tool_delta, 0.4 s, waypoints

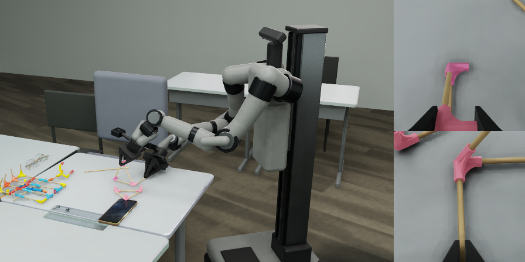R -209 819 1705, -44 54 -72, -86 -1 52, 3. L -294 744 1667, -51 81 28, 50 2 86, 23. Base. Camera 832, 0 34 94, 100 0 0

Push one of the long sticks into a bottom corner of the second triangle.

R503499506500500500497 L502506500498500501477
